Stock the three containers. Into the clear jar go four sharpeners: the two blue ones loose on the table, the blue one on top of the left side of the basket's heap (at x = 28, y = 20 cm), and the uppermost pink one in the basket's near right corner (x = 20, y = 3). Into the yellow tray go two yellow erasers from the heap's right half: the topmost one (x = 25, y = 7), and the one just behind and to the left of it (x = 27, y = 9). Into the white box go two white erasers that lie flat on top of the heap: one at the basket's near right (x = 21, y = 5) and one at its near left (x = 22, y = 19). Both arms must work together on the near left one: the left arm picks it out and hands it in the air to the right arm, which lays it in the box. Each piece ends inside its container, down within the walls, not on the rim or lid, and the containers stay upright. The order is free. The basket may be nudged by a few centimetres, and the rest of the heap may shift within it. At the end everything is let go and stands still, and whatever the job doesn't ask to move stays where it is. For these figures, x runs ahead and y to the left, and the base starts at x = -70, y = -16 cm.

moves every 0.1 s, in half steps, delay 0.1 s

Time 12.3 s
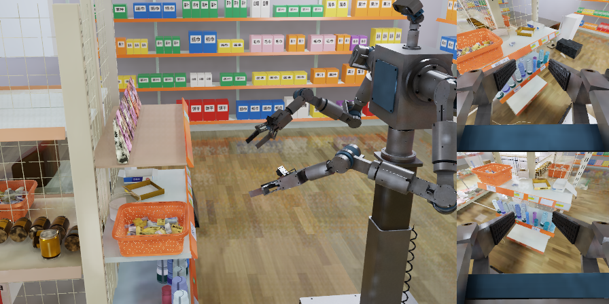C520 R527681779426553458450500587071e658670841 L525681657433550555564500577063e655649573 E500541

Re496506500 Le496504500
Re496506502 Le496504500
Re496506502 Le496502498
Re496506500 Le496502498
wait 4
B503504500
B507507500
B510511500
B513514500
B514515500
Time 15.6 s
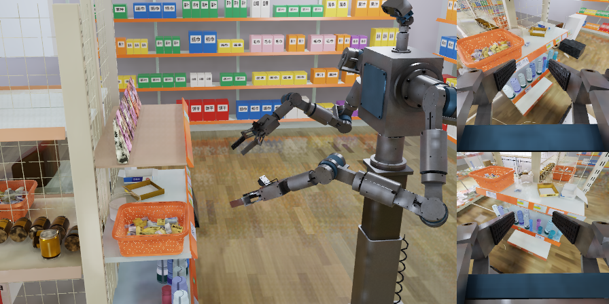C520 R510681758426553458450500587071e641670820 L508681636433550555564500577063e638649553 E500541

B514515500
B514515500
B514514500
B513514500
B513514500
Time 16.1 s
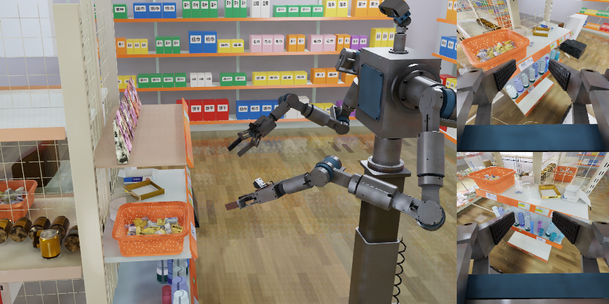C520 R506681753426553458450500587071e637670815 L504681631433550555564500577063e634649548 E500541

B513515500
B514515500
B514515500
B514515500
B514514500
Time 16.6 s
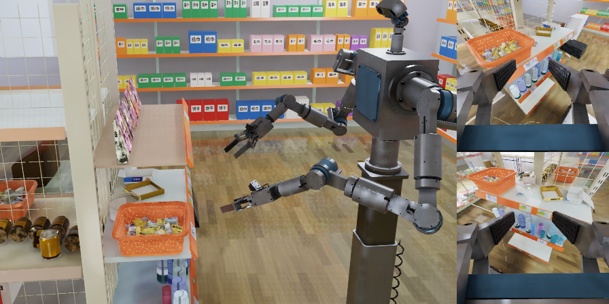C520 R502681748426553458450500587071e633670810 L500681626433550555564500577063e630649543 E500541

B514514500
B514514500
B513515500
B513515500
B513515500
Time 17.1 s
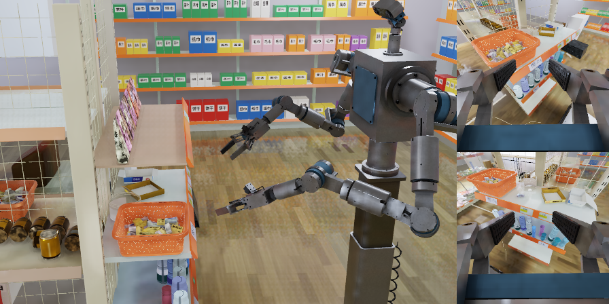C520 R498681743426553458450500587071e629670805 L496681621433550555564500577063e626649538 E500541

B514515500
B514514500
B514514500
B514514500
B514515500
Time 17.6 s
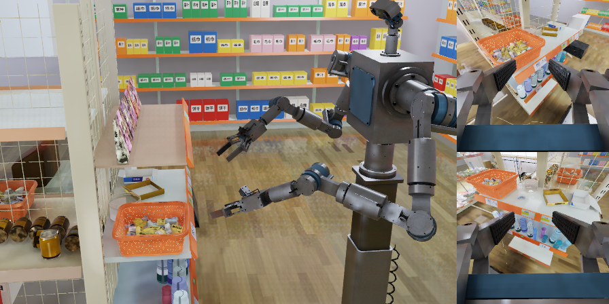C520 R494681738426553458450500587071e625670800 L492681616433550555564500577063e622649533 E500541

B514515500
B514515500
B513515500
B513514500
B513514500
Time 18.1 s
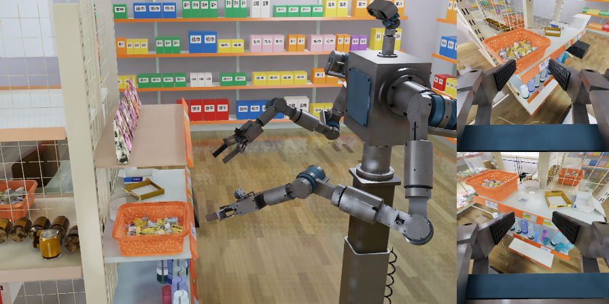C520 R490681733426553458450500587071e621670795 L488681611433550555564500577063e618649528 E500541

B514514500
B514514500
B514515500
B514515500
B514515500
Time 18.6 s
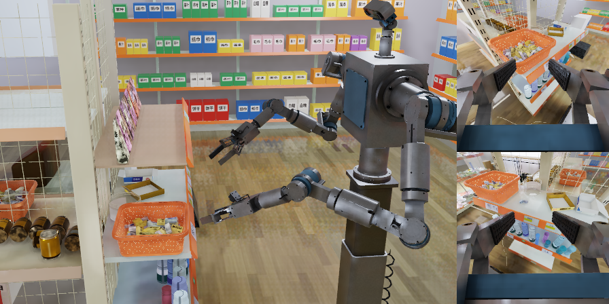C520 R486681729426553458450500587071e617670791 L484681607433550555564500577063e614649523 E500541

B514515500
B514515500
B513514500
B513514500
B513514500
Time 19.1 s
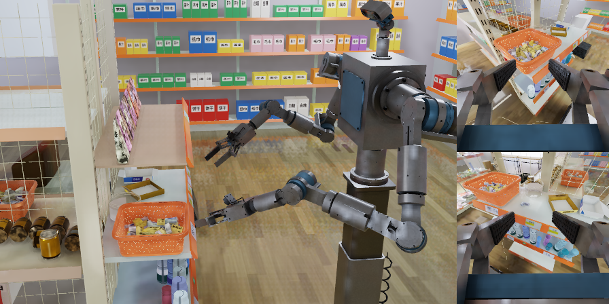C520 R482681724426553458450500587071e613670786 L480681602433550555564500577063e610649519 E500541

B514514500
B514515500
B514515500
B514515500
B514515500
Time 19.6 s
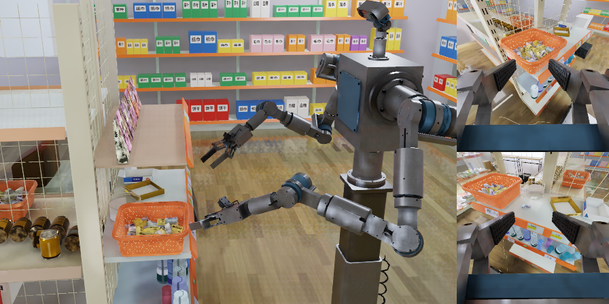C520 R478681719426553458450500587071e609670781 L476681597433550555564500577063e606649514 E500541

B514514500
B514514500
B513514500
B513515500
B513515500
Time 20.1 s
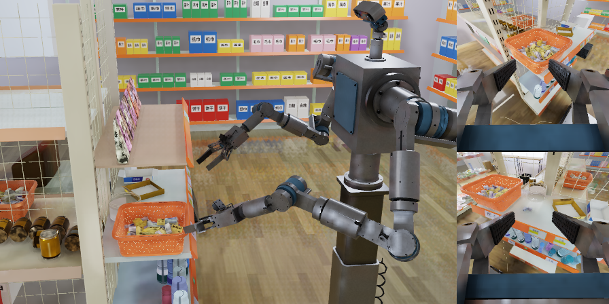C520 R474681714426553458450500587071e605670776 L472681592433550555564500577063e602649508 E500541

B514515500
B514515500
B514514500
B514514500
B514514500
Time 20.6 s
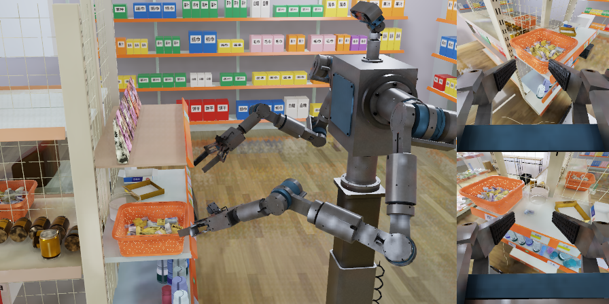C520 R470681709426553458450500587071e601670771 L468681587433550555564500577063e598649504 E500541

B513515500
B513515500
B513515500
B514515500
B514514500
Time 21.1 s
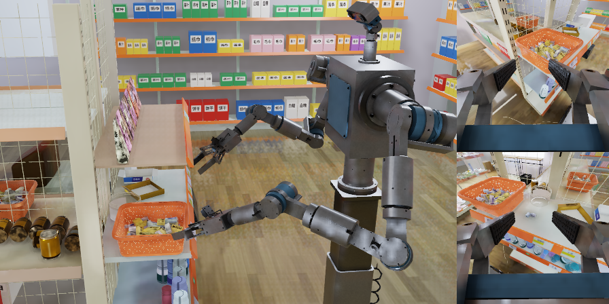C520 R466681704426553458450500587071e597670766 L464681582433550555564500577063e594649499 E500541

B514514500
B514514500
B514515500
B514515500
B514515500
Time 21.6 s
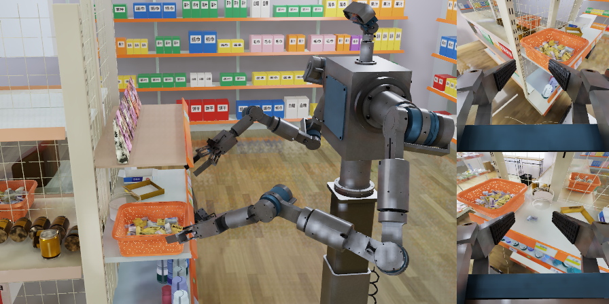C520 R462681699426553458450500587071e593670761 L460681577433550555564500577063e590649494 E500541

B514515500
B513514500
B513514500
B513514500
B514514500
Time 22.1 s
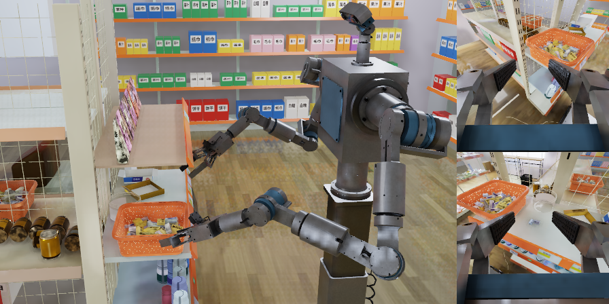C520 R458681695426553458450500587071e589670757 L456681573433550555564500577063e586649490 E500541

B514515500
B514515500
B514515500
B514515500
B514514500
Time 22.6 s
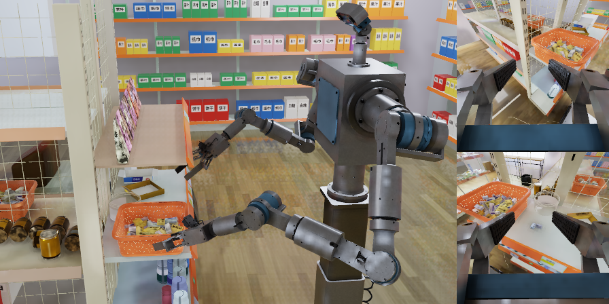C520 R454681690426553458450500587071e585670752 L452681568433550555564500577063e582649485 E500541

B514514500
B514514500
B513515500
B513515500
B510511500
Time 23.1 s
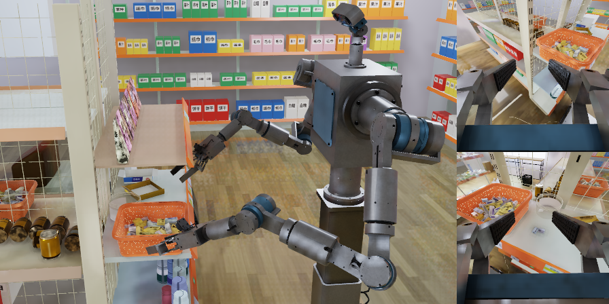C520 R450681685426553458450500587071e582670748 L448681563433550555564500577063e579649480 E500541

B507507500
B504504500
hold
hold
hold
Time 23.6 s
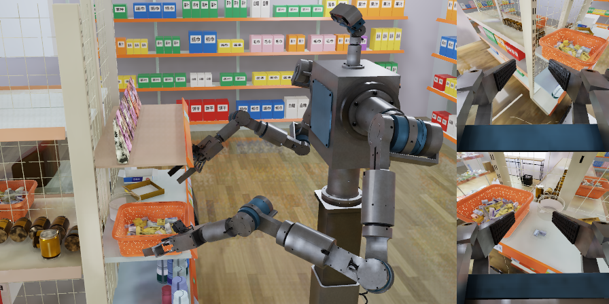C520 R449681684426553458450500587071e581671743 L447681561433550555564500577063e577649478 E500541

hold
R502508500500506498494
R504518500500514496494
R508536497503528492484
R513550493503538490488
R515556491503544490479
R517562492503548488486
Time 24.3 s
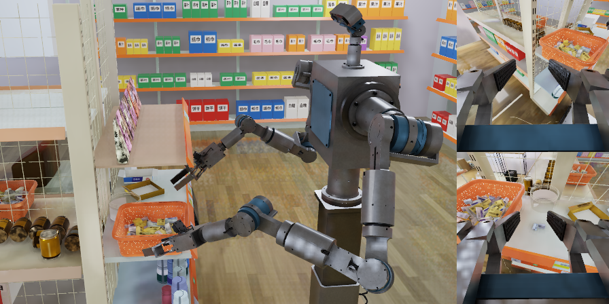C520 R450691684421558481477501597048e585673727 L447681561433550555564500577063e577649478 E500541

R511552491503542488483
R503542492503534490491
R485540493502516496495
R468542497
R470532501
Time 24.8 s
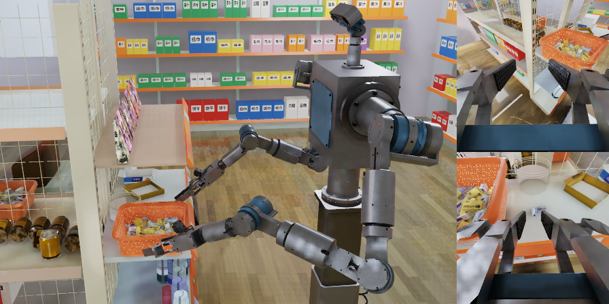C520 R450705681424565500501500600030e589673705 L447681561433550555564500577063e577649478 E500541

R476522502
R488512501
hold
hold
hold
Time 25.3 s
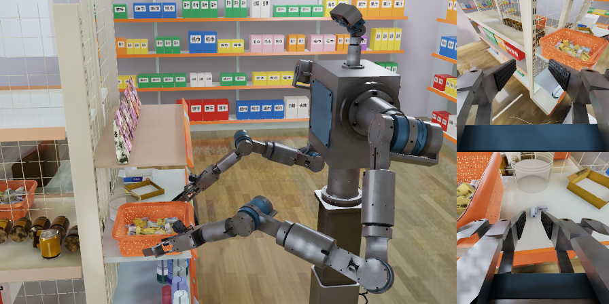C520 R447708681424565501501500600030e585673705 L447681561433550555564500577063e577649478 E500541

R486506501498504500500
R472510503498508498500
R472516503500506498500
R476520500
R484524500
R490522501
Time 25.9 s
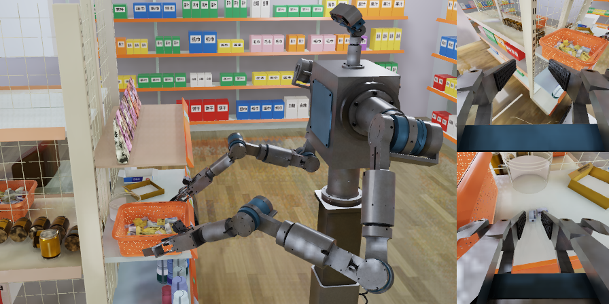C520 R441712682424565503505501600030e581672703 L447681561433550555564500577063e577649478 E500541

R494512499e493504513
R498504500e495504512
R500500500502500500495
R500502500500502500495
R500502500500500500490
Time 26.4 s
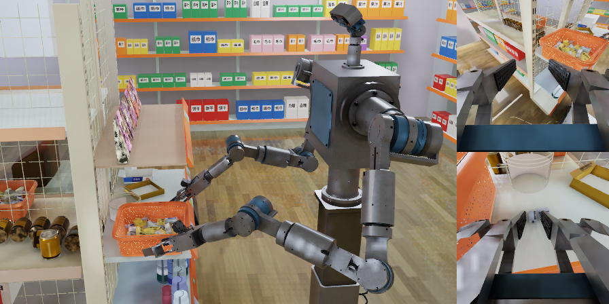C520 R439713683424565504505500600026e580672704 L447681561433550555564500577063e577649478 E500541

R500500500500500500490
R500500500500500500490
R500502500500500500491
R500502500500500500492
R500500500500500500495
